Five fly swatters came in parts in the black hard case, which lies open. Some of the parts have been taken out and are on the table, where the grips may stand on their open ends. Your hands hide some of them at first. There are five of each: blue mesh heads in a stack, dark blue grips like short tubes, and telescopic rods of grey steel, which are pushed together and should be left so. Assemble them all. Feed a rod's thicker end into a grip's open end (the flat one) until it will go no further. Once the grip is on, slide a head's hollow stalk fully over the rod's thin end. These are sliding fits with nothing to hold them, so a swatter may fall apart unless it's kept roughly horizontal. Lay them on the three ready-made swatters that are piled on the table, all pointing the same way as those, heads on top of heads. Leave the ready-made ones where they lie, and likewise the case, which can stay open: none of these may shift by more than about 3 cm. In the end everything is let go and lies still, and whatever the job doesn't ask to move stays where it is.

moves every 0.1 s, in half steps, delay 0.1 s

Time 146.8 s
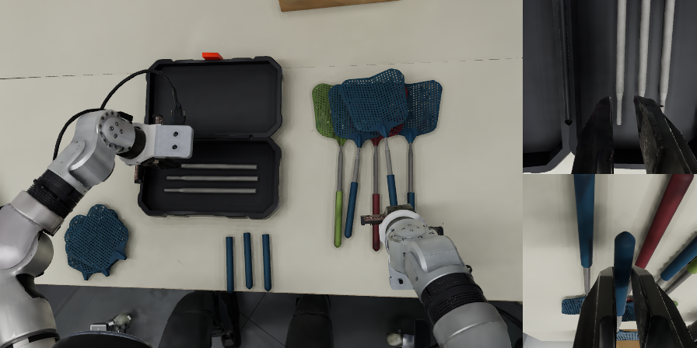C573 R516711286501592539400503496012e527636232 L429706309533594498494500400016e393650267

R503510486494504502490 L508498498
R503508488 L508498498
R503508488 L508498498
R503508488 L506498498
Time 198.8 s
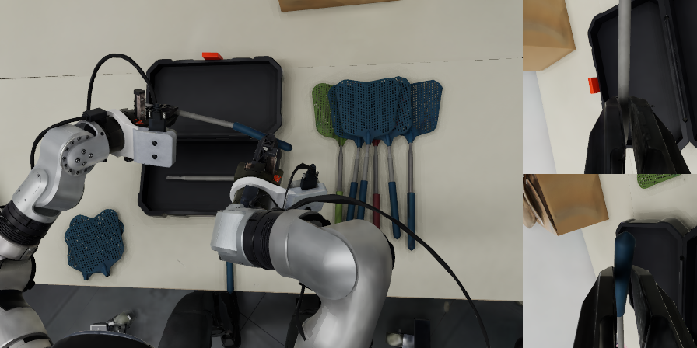C573 R469678309513550586477585453012e496622260 L437678320553572545475564428007e383654260

L509502510498518500494
L509502510498516500494
L507502510498514500494
L502502504500508500494
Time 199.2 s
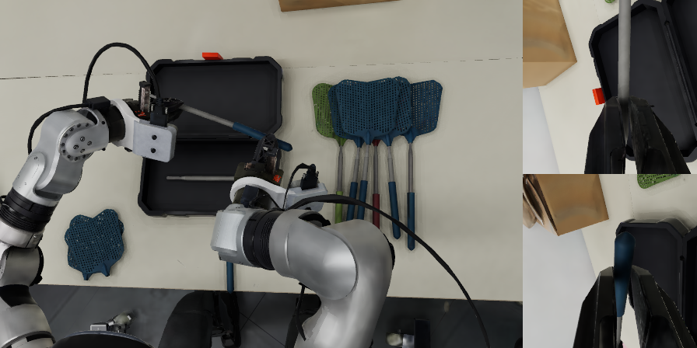C573 R469678309513550586477585453012e496622260 L438678322557572539468564430007e385654262

hold
hold
hold
L516502491
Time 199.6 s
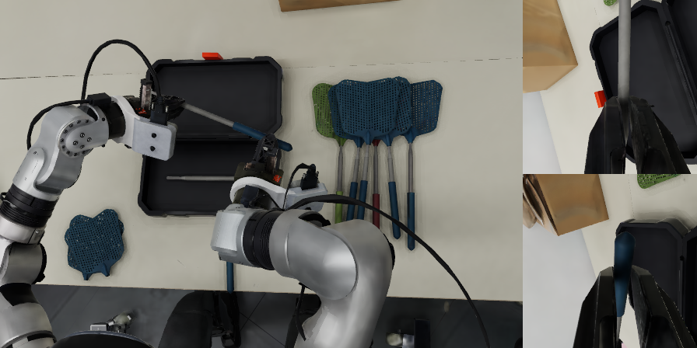C573 R469678309513550586477585453012e496622260 L439678322558572539466564431007e386654263

L531502484
L549502475
L559502471
L561502471
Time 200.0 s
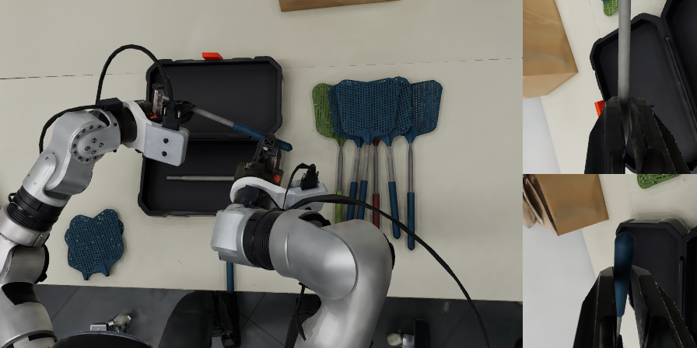C573 R469678309513550586477585453012e496622260 L444678320558572538466564431007e387654264

L559500473
L547500478
L535500482
L525500487
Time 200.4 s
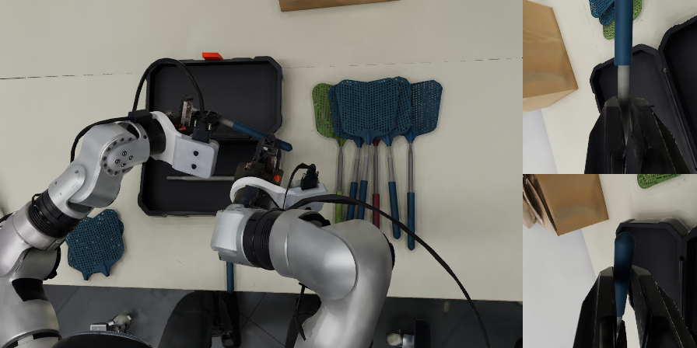C573 R469678309513550586477585453012e496622260 L454679315558572538466564431007e391655265

L523500489
L516500493
L508500496
L508500496
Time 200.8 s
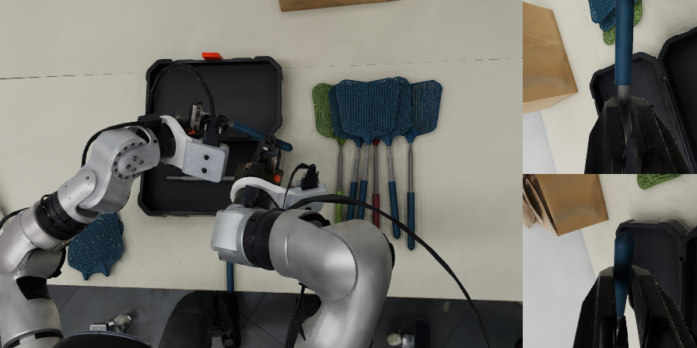C573 R469678309513550586478586453012e496622260 L456679314558572539467564431007e392655266

L508500496
L508500496500502500514
L508500496500502500514
L506498496500502500510
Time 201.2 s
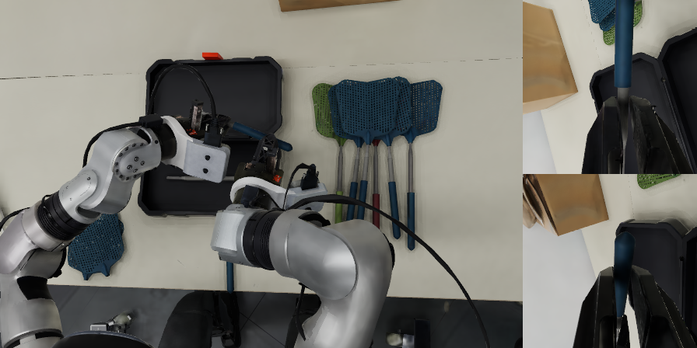C573 R469678309513550586477585453012e496622260 L457679314558572538466564431013e392655266

L498498502
L496498502
L496500502
hold
L490490499
L480482495
L461466490500500498505
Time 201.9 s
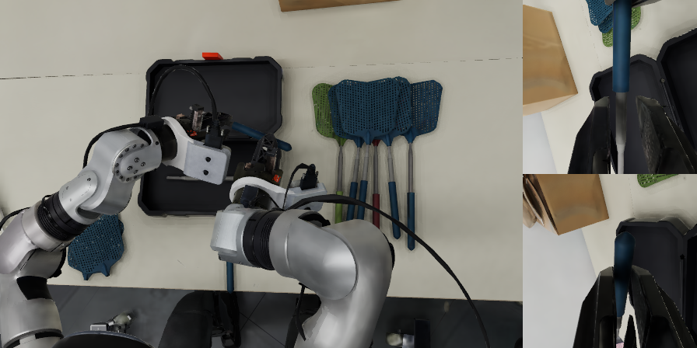C573 R469678309513550586477585454012e496622260 L456678313557572539466564431019e392655265

L449456487498502498505
L447474475498506504500
L454500462497510512500
R500502502502502504490 L453518450497514518500
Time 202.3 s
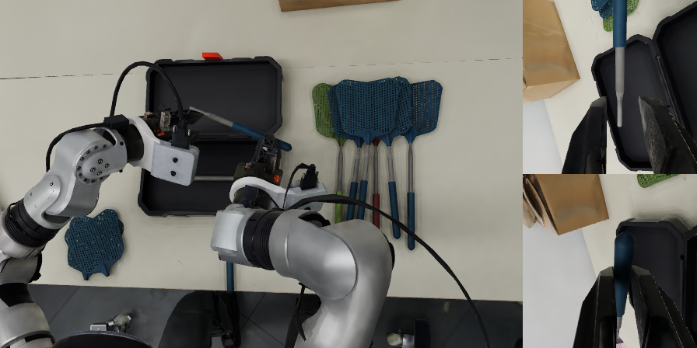C573 R469678309513550586477585453012e496622260 L446673311555574539464563431023e385652262

R498504504505502510490 L447524445497514522500
R496506506505502512490 L447524447497514522500
R495504510509502518490 L449522447497516524500
R493504510511502521490 L447524445497516524500
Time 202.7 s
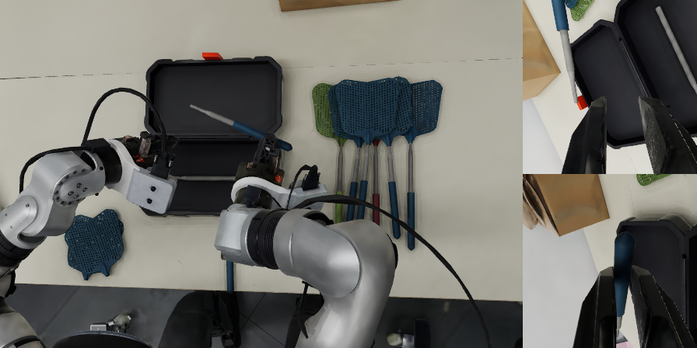C573 R469679310512549586473585455012e497623260 L436676303547581535451557434023e377650256

R493504512513502523490 L443526447497514524500
R489504513513502523490 L445528445497514524500
R489504513513502525490 L447530445497516524500
R489502513513502525490 L447530445497516524500
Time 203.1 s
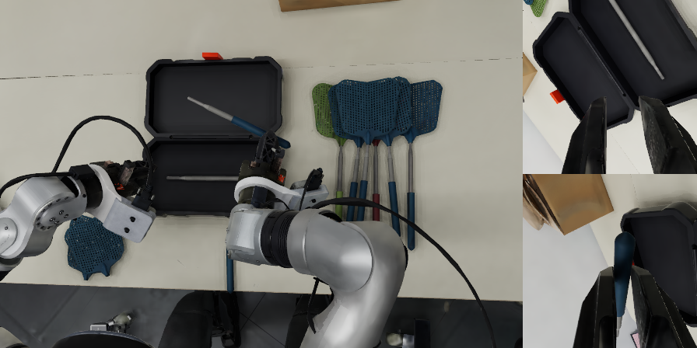C573 R468681312507545589462584461012e500627261 L426680294536588532438548438023e371647248

R491500513511502521490 L447534445497516524500
R490498509509500518490 L447536443497514524500
R492498508509502516490 L449536447497514524500
R496496506507502510490 L451538446497514524500
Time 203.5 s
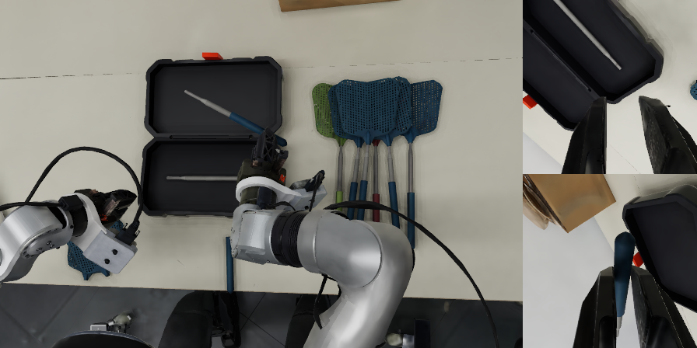C573 R467681313504541591452581466012e501630261 L415685285525593529426537444023e367643239

R494496504504500506490 L451542445497514524500
R496496502 L449546443495512524500
R496498500 L451546443495514524500
L451550443493514524500
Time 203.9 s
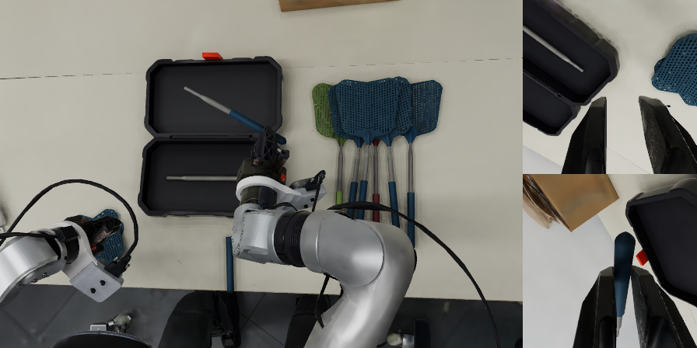C573 R467681314503539592450580468012e502631262 L407691276512595528417525451023e365637230

L451550443493512524500
L455548442493510522500
L457544448495510520500
L464540454495508516500
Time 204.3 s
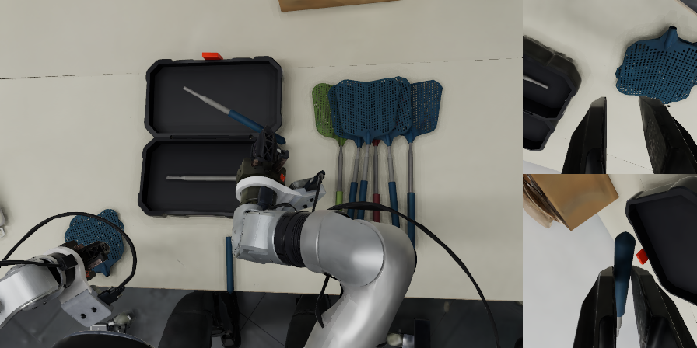C573 R467681314503538592450580468012e502631262 L398698268500596527410512457023e367631224

L468534462495506514500
L474528467495502510500
L481528475494500508500
L485530479494498506500
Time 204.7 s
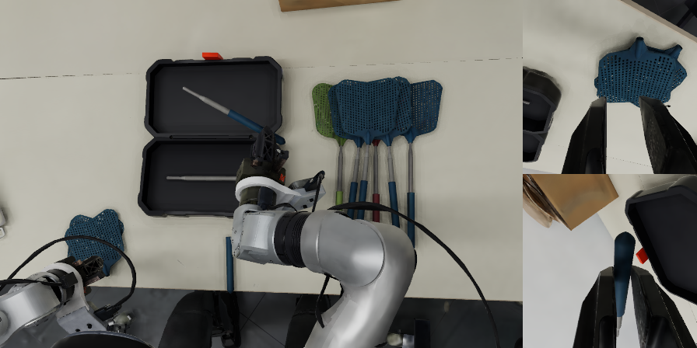C573 R466681314503538592449580468012e502631262 L394702263494596528408505462023e368629222

L489530481494498504500
L489528483494498506500
L489528483492498506500
L489528483492498504500
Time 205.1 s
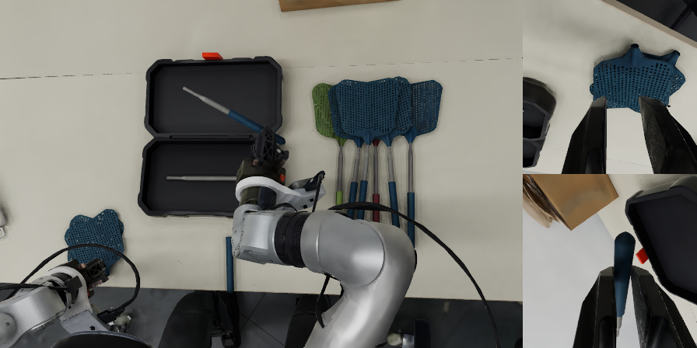C573 R467681314503538592449580468012e502631262 L393705263492595529407504463023e367630223

L487526481492498504500
L487520483494496504500
L489514485494496502500
L491512484492496502500
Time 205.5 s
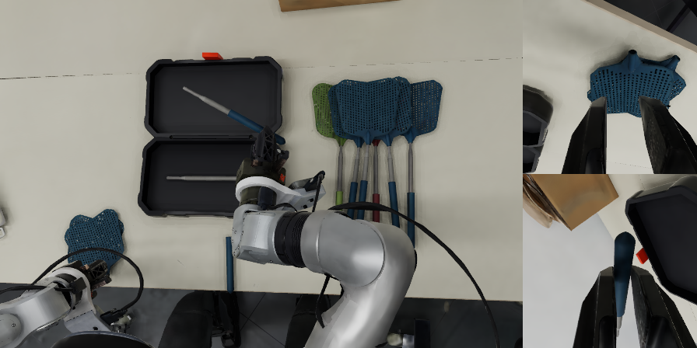C573 R467681314503538592449580468012e502631262 L393707263491595529407502464023e366632225

L493512482492496500500
L495512482492496500500
L493510482492496500500
L493508486494498500500
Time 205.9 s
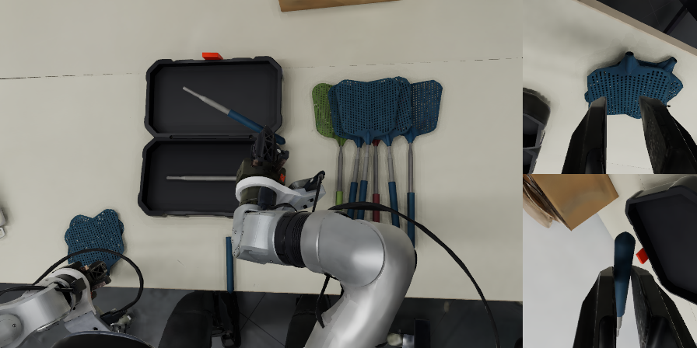C573 R467681314503538592449580468012e502631262 L392707262490596528407501463023e366632225

L495506490
L498504494
hold
hold
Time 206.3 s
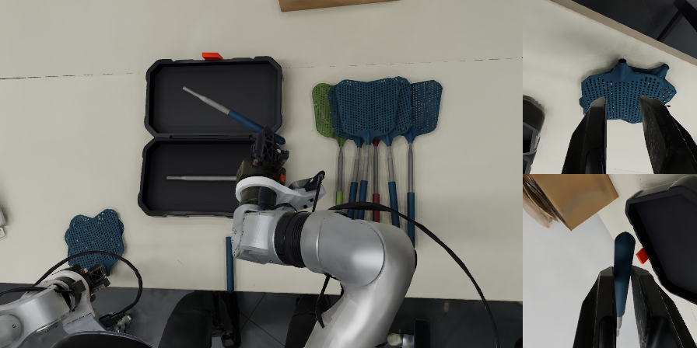C573 R467681314503538592449580468012e502631262 L392708260490596526407500463023e366633225

hold
L498516502
L496532504498498502500
L492538508500498502495
L491536511502498504495
L488526509
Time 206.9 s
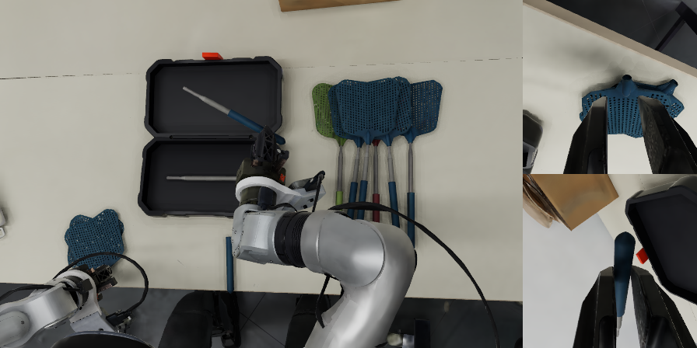C573 R467681314503538592449580468012e502631262 L392714260491597524407501462020e365637227

L494520506
L494516504
L498516504
L498508504
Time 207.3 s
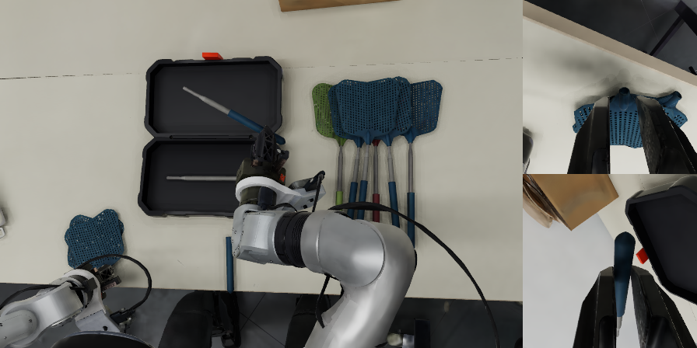C573 R467681314503538592449580468012e502631262 L391718261490596524408500462019e364641229

L498502504
L498498502500500500481
L498498502500500500481
L500498502500500500492
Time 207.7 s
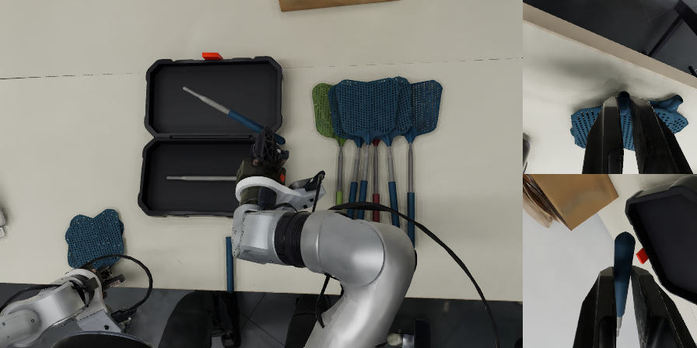C573 R467681314503538592449580468012e502631262 L391719261489596524408499462008e364642229

L500498504502500500492
L500498504502500500492
L502474508
L501450510
L513424525508498498493
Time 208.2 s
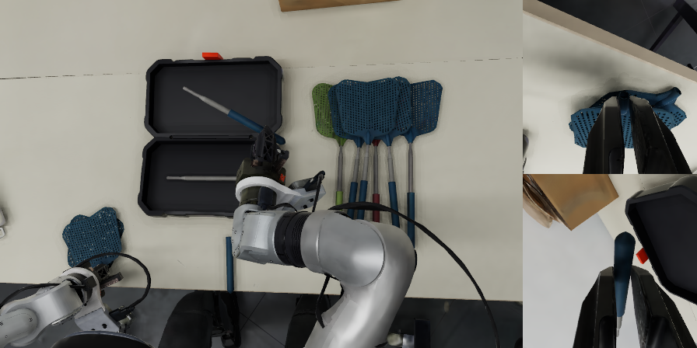C573 R467681314503538592449580468012e502631262 L390716262488596526408499461008e364640228

L526412539514498493493
L539410562526496491493
L544414574534494490493
L548418582539492488493
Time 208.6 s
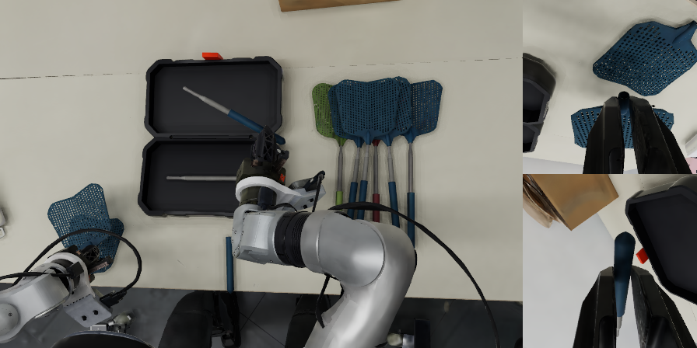C573 R467681314503538592449580468012e502631262 L394701271490593537408506460008e366634226

L543414588542490490493
L541414590544488490493
L541414594544488490493
L537416598546486492493
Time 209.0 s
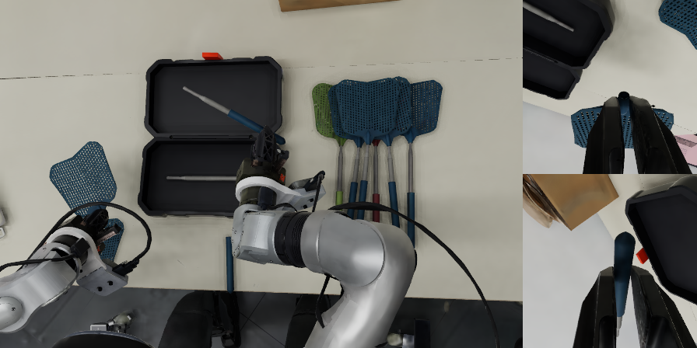C573 R467681314503538592449580468012e502631262 L404688285495583556411521460008e365640233

L537418600548486491493e522562575
L531432593546486492493e528556569
L526440585544488492493
L520448573538488496493
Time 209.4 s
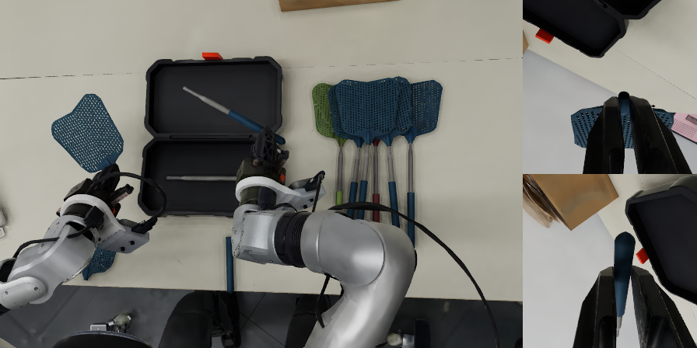C573 R467681314503538592449580468012e502631262 L412678301496568574415536462008e369650246

L526456571536490494493
L530458573536490494493
L528462567534490494493
L528460569536490494493
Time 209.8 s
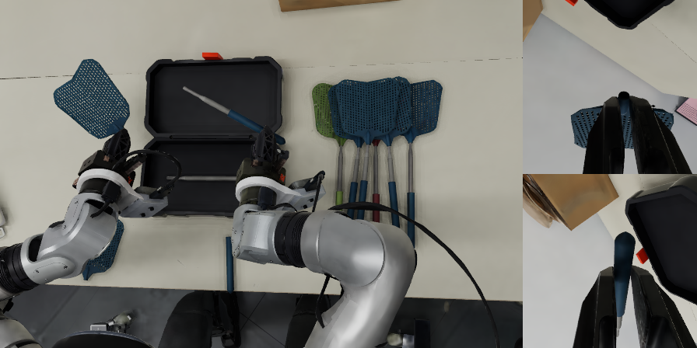C573 R467681314503538592449580468012e502631262 L418673312494554584418546466008e376656254

L530458571538490492493
L530458567538492492493
L532456566538492494493
L533456564538492494493e556506533
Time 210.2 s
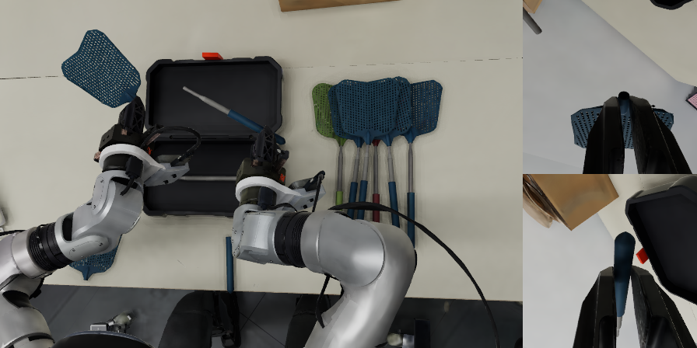C573 R467681314503538592449580468012e502631262 L424670324492539592421554470008e384660260

L535456560536492492493
L516466539526494495493
L519480515516496497493
L524488499512498497493
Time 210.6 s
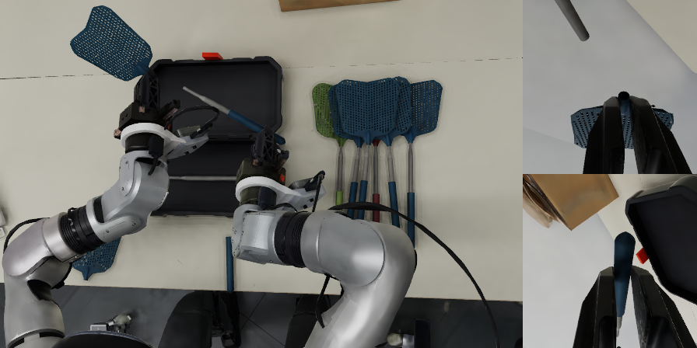C573 R467681314503538592449580468012e502631262 L429667332489526596424560475008e392662264

L534492492510500497493
L526490495510500497493
L520490497508500500493
L516490497506500498493
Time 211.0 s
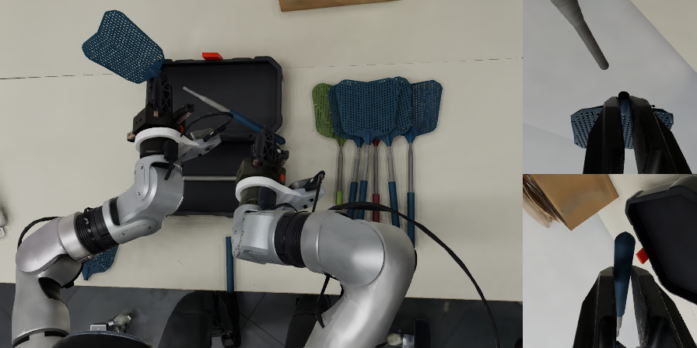C573 R467681314503538592449580468012e502631262 L433669331489524597424561477008e395663265

L516490495506500498493
L516490493506500498493
L516492495506500498493
L516490495506500498493
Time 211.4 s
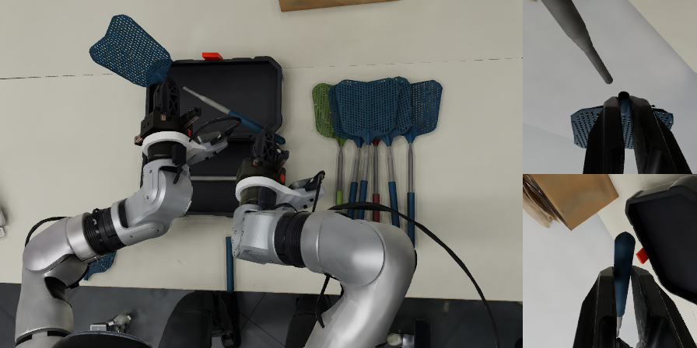C573 R467681314503538592449580468012e502631262 L435670330489523597424560477008e397664265

L512488497506500498493
L508484500506500498493
L506484502506500498493
L506484502
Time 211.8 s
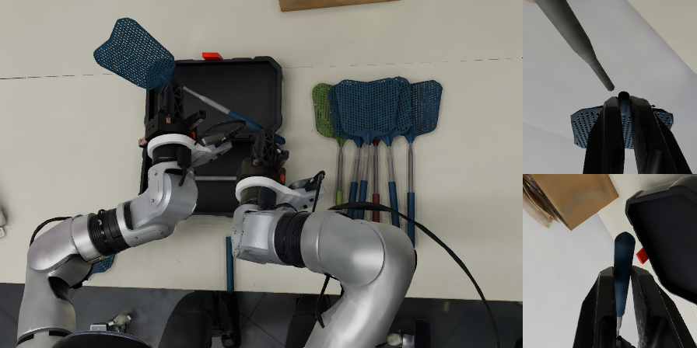C573 R467681314503538592449580468012e502631262 L436671329489523597424560476008e398665265

L506482502506502498493
L504482500506502498493
L504484500
L504486500
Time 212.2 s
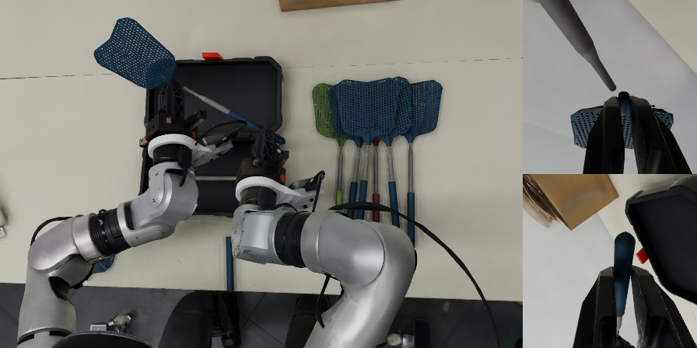C573 R467681314503538592449580468012e502631262 L437670329489522597424561477008e398665265

L502490502
L502494502
hold
hold
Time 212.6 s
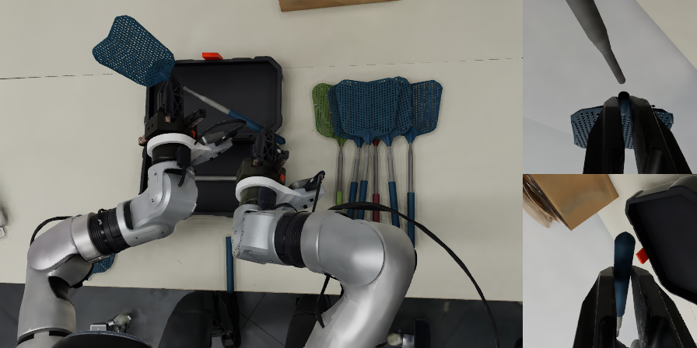C573 R467681314503538592449580468012e502631262 L437669329489521597424562479007e398665265

hold
L506506498
L512512495
L512512493
L506510496
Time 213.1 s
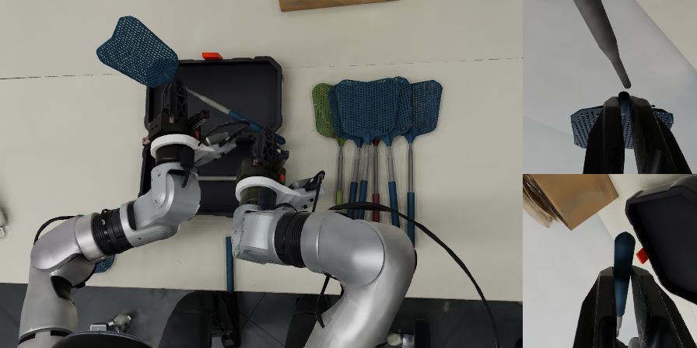C573 R467681314503538592449580468012e502631262 L439669329490521597425562479007e399665265

L504510496
L504512496
L504512494
L502512496e504490504
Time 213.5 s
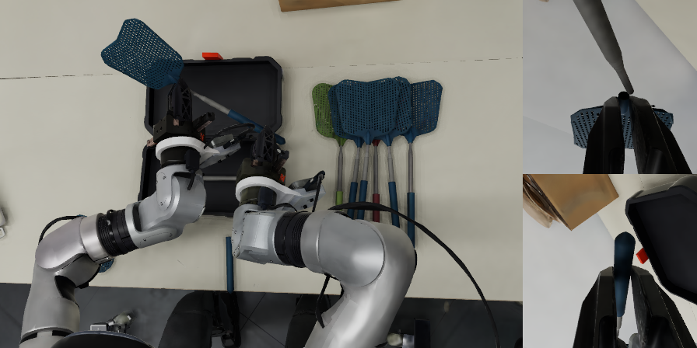C573 R467681314503538592449580468012e502631262 L440670328490520597425563479007e401665266

L500512496e502490504
L498514498
L496516498
L496516500
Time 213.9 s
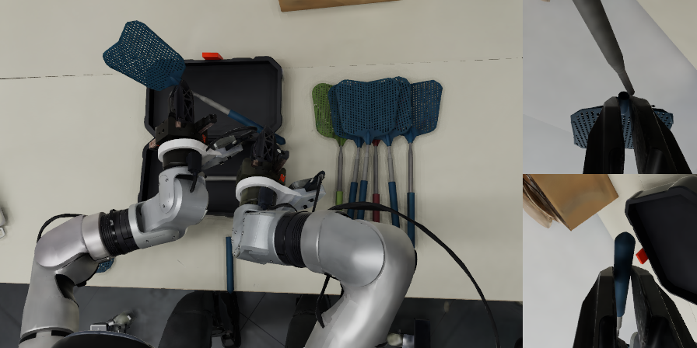C573 R467681314503538592449580468012e502631262 L440670328490519598425563480007e401664266

L498516500
L500516498
L500514498494498496493
L502514496492498492493
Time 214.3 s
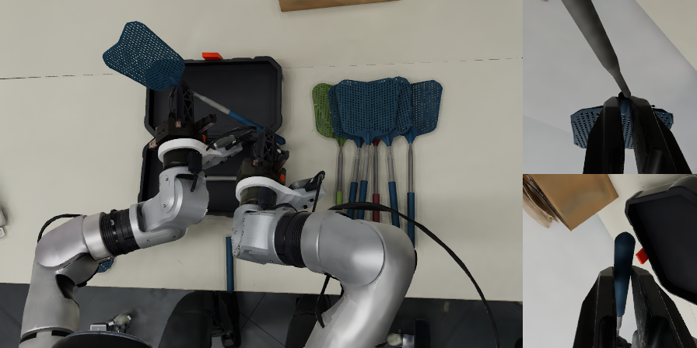C573 R467681314503538592449580468012e502631262 L440670328489520598425563479007e401665266

L504514496487498483493
L506514496485498475493e504496502
L506514494482498469493e504496502
L508512494480498469493
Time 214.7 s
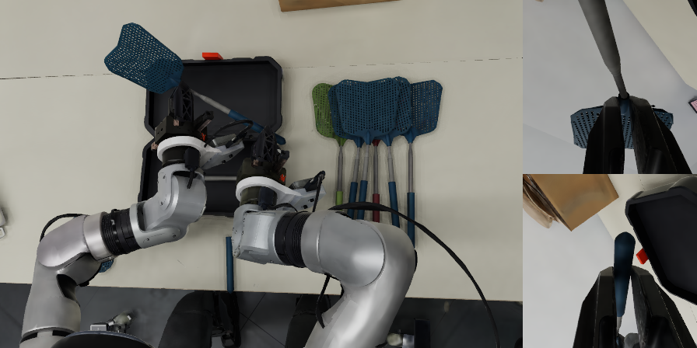C573 R467681314503538592449580468012e502631262 L441671328490526596433569474007e402665266

L506508496482498467493
L506506496482498467493
L504504496489498477493
L502506498491498490493
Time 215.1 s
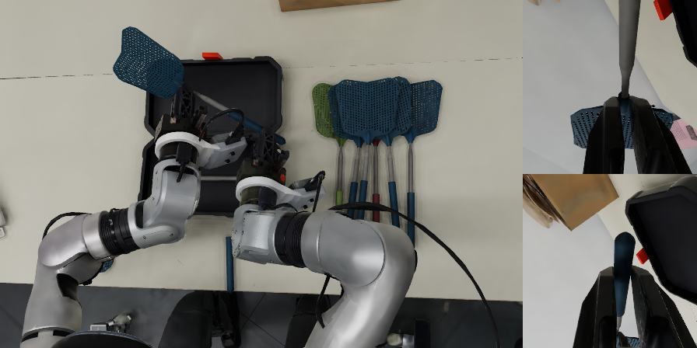C573 R467681314503538592449580468012e502631262 L442671327495537593447578467007e402664266

L500506498
L500508498
L498504500
L498504500
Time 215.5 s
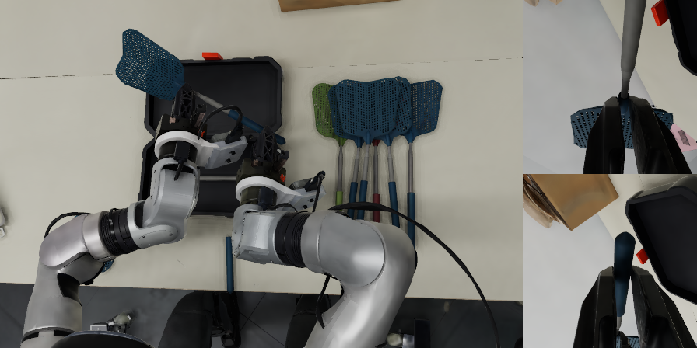C573 R467681314503538592449580468012e502631262 L442672327495539592449578465007e403664266

L498504500
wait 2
L504504498
L508506496
L512506493
